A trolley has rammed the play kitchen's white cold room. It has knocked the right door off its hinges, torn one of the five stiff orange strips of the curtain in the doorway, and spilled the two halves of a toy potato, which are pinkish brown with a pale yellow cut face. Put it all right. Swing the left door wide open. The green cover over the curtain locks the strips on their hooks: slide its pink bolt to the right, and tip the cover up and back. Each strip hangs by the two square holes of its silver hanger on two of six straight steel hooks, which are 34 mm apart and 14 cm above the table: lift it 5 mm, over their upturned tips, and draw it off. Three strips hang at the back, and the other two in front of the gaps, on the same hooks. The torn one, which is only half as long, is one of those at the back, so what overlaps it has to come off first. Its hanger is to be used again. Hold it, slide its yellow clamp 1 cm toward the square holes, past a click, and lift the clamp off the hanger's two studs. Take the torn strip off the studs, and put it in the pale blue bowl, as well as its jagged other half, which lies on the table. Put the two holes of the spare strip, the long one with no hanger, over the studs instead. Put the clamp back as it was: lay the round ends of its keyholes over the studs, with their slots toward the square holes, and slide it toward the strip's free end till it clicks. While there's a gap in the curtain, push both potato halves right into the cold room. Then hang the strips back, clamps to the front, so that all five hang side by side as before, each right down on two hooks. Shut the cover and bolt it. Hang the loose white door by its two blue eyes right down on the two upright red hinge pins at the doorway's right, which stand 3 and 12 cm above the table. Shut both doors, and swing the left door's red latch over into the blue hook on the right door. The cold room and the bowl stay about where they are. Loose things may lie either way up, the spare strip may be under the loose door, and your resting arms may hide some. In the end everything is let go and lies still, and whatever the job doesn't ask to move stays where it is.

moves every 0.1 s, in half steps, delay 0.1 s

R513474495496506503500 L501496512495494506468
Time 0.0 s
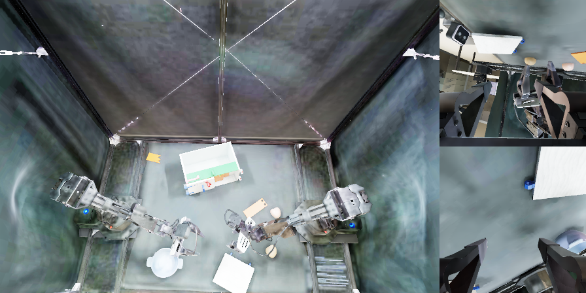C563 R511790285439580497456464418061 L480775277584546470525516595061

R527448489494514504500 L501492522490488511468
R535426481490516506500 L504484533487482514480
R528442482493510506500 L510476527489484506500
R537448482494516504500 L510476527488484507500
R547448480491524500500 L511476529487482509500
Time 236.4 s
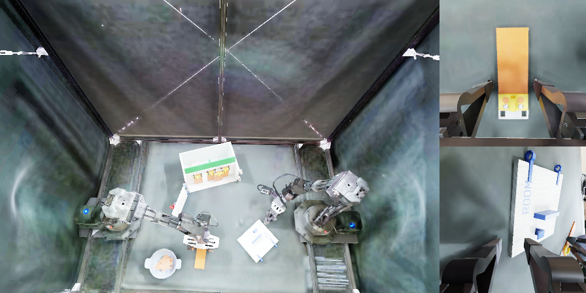C563 R555804306447567448451426454026 L478808275501598483401503512058

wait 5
R510462511 L500500500500498500469
R521424521 L502500501500498500469
R515438520 L500500500500498500481
R507472514 L500498500500498500484
R493480492500506480500 L500500500500498500484
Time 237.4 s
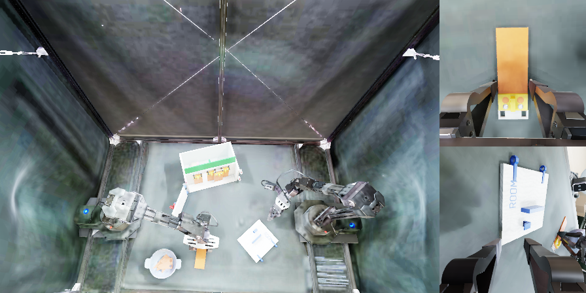C563 R558795308446566449451425456026 L478809275501598483401503512043

R481470480499518460500 L500500500500498500484
R473468468499526451500
R471472469500532449500
R470480470501542452500
R467486471500548453500
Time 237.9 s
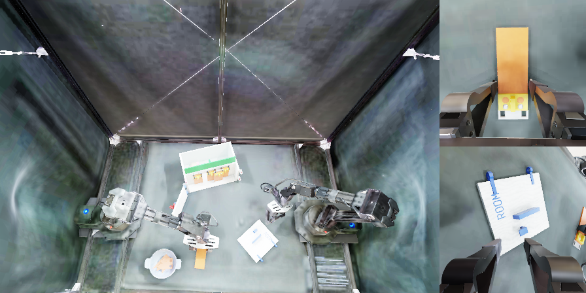C563 R555789302461580455420446475026 L478809275501598483401503512043

R466492469501556456500
R465496470503560457500
R463502470503564461500
R463508470503568466500
R464516468504572469500
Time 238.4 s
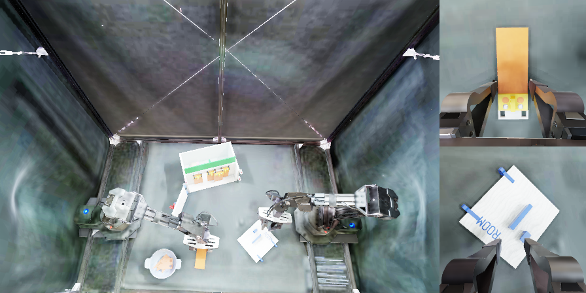C563 R550789295474591468405481523026 L478809275501598483401503511043

R463520467505574471500
R465530466505574476500
R465538466505574476500
R473524478504544486500
R481508489504516497500
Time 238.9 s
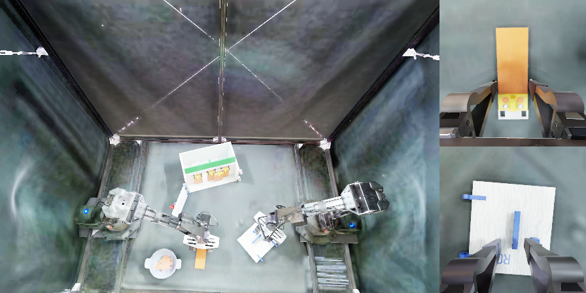C563 R544796288482597482433501574026 L478809275501598483401503511043

R486500498
R487498499
R488498497
R488498497
R488498497
R488498497
R488496497
R488496497
R488496497
R488496497
R488496497
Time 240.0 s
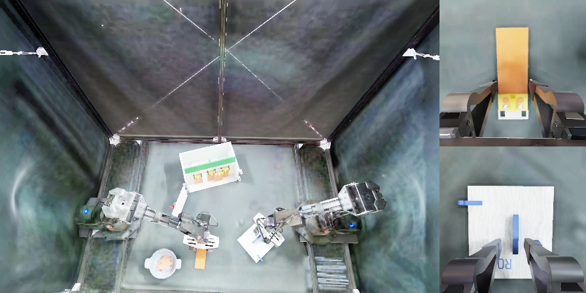C563 R543797287483597484437501577026 L478809275501598483401503511043

R493498497
R496500498
hold
hold
R498510499 L499470506504500502490
R498522499 L501442512506502501490
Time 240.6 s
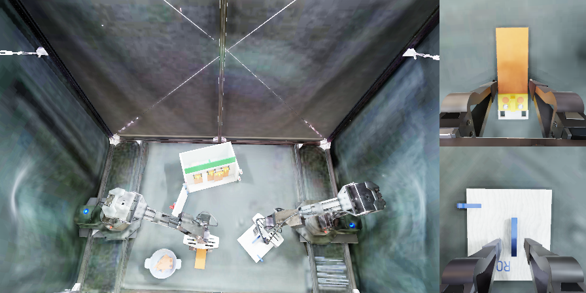C563 R542797287482597484437500577026 L478808275500599483401502511043

R501530498 L508414515508502497490
R505524498 L516428508503500493490
R512526499 L518438528515500492490
R513530500 L518442551527500490490
R511528501 L521446550527500490490
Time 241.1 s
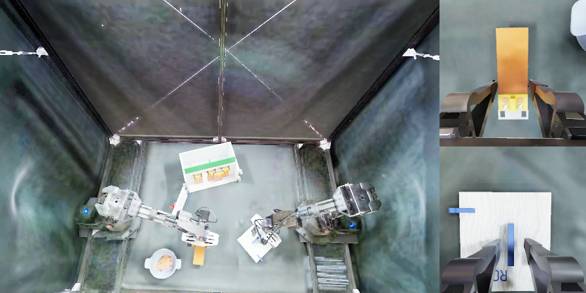C563 R541801287480597484437500578026 L477798280499600492401500512043

R511528501 L520448556531500490490
R513532500 L522448566537498491490
R513526500 L518460546528500493490
R513516500 L518462546529498494490
R513510500 L518458555537496493490
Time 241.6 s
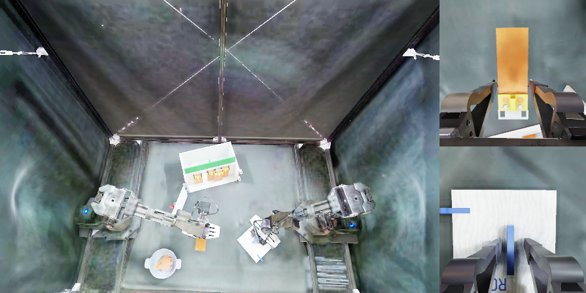C563 R540805287480597484437500578026 L479791293501599515401499510043

R513508500 L520458567543494494490
R513508500 L520460569545494494490
R514506502 L518468570546492495490
R514506502 L519474568547492498490
R510504502 L519478564547492498490
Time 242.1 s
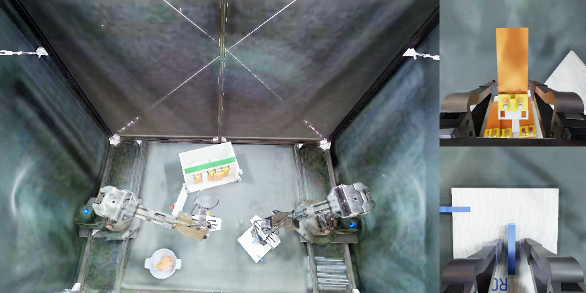C563 R541806287481597484437500578026 L480785306502591542400499505043

R506502501 L519480564547492498490
R506504501 L517482563547492500490
R506502501 L517482563547492500490
R506504501 L518482561547492500490
R506504501 L516484560547492500490
